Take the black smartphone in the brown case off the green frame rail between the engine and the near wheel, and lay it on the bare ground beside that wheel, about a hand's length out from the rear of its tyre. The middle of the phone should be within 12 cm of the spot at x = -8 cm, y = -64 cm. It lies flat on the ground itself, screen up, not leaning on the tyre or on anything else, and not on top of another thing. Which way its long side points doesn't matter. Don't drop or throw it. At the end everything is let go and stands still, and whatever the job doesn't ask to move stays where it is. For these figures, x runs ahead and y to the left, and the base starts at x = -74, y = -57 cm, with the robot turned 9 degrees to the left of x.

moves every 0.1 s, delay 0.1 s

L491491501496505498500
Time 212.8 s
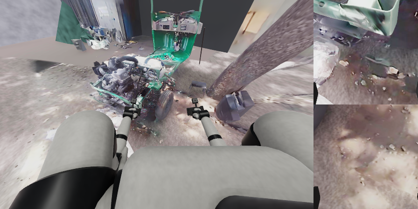C547 R587657380514566574598478501089e575603263 L448659380491568573598518495089e454602264

L479483500491508496500
L470475502490510496500
L466468507492510496500
L469472504490510496500
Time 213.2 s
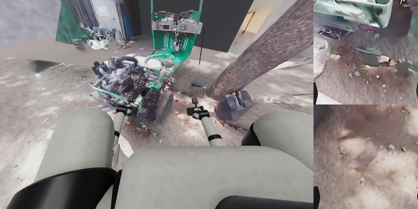C547 R587657380514566574598478501089e575603263 L443653380508577563597508478089e445596267

L470474503490509496500
L469475503490509496500
L469475502490510496500
L479484501494506499500
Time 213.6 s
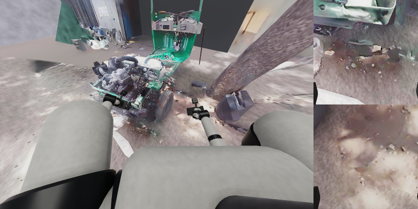C547 R587657380514566574598478501089e575603263 L433643380523584549593496463089e434585273

L488491502
L497499500
L499503498
L498503498
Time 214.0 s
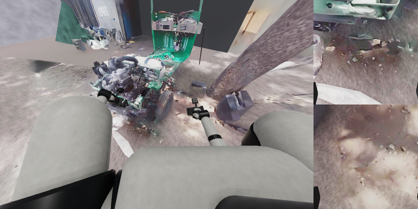C547 R587657380514566574598478501089e575603263 L429640381523585548592497462089e431579276

L498503498
L498503499
L499502499
hold
hold
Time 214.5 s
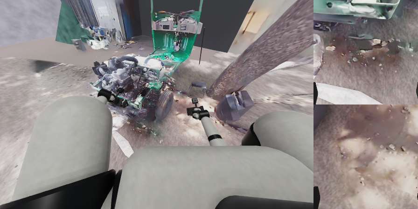C547 R587657380514566574598478501089e575603263 L429640381522585548592497462089e431579276

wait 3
B505499498
B510499496
B515499495
B518498494
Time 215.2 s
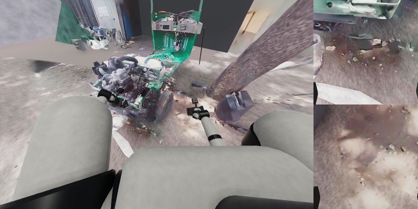C547 R587657380514566574598478501089e575603264 L429640381522585548592497462089e431579276

B519498493
B519498493
B520498493
B520498493
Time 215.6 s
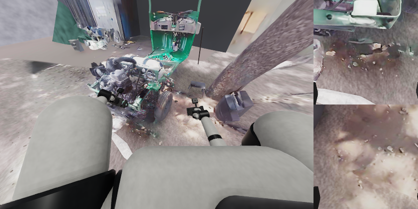C547 R587657380514566574598478501089e575603263 L429640381522585548592497462089e431579276

B520498493
B520497493
B519497493
B519497493
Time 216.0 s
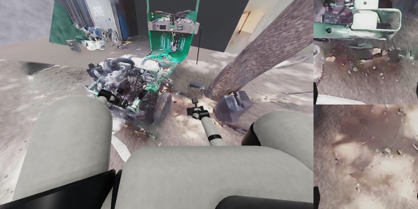C547 R587657380514566574598478501089e575603263 L429640381522585548592497462089e431579276

B519497493
B519498493
B519498493
B520498493
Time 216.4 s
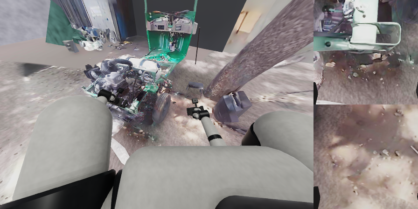C547 R587657380514566574598478501089e575603263 L429640381522585548592497462089e431579276

B520498493
B520497493
B520497493
B519497493
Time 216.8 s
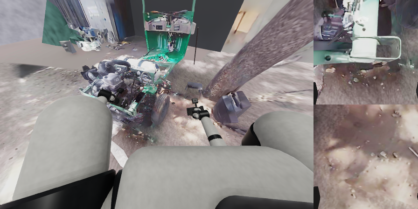C547 R587657380514566574598478501089e575603263 L429640381522585548592497462089e431579276

B519498493
B519498493
B519498493
B520498493
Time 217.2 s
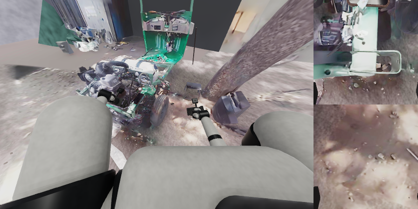C547 R587657380514566574598478501089e575603263 L429640381522585548592497462089e431579276

B520498493
B520497493
B520497493
B519497493
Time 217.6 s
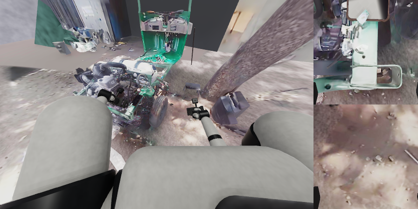C547 R587657380514566574598478501089e575603263 L429640381522585548592497462089e431579276

B519498493
B519498493
B519498493
B520498493
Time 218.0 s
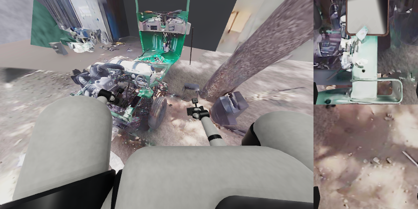C547 R587657380514566574598478501089e575603263 L429640381522585548592497462089e431579276

B520498493
B520498493
B520497493
B519497493
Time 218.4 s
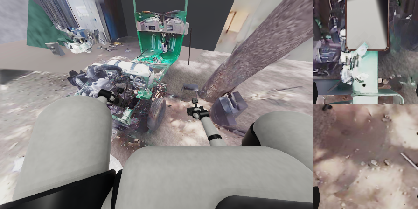C547 R587657380514566574598478501089e575603263 L429640381522585548592497462089e431579276

B519497493
B519498493
B519498493
B520498493
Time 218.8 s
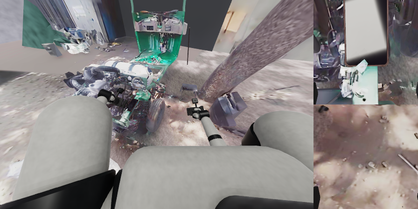C547 R587657380514566574598478501089e575603263 L429640381522585548592497462089e431579276

B520498493
B520498493
B515498495
B510498497
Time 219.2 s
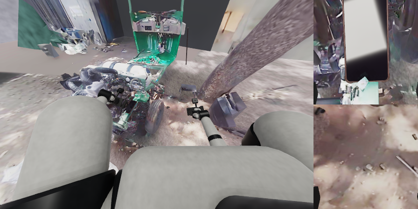C547 R587657380514566574598478501089e575603263 L429640381522585548592497462089e431579275

B505499499
hold
hold
hold
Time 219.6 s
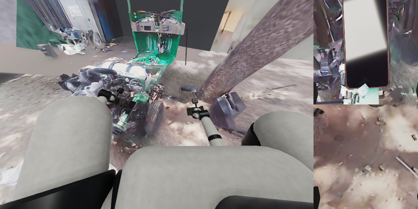C547 R587657380514566574598478501089e575604263 L429640381522585548592497462089e431580276

R500503500e500503500 Le499501501
R500506500e500506500 Le499504501
R500509499e500509500 Le498506501
R500510500e500511500 Le498507501
R500510500e501511500 Le497507501
R501510500e501512500 Le497507501
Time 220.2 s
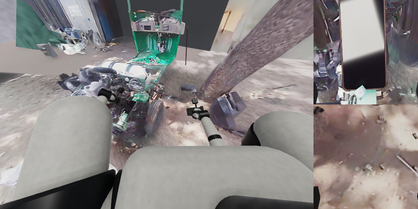C547 R587658380514566574598478501089e575603263 L430639381523585548592496462089e431579276

R500510500e501512500 L499498501e497507501
R500510500e500512500 L499499501e497507501
R500509500e501511500 Le497507501
R501510500e501512500 Le496507500
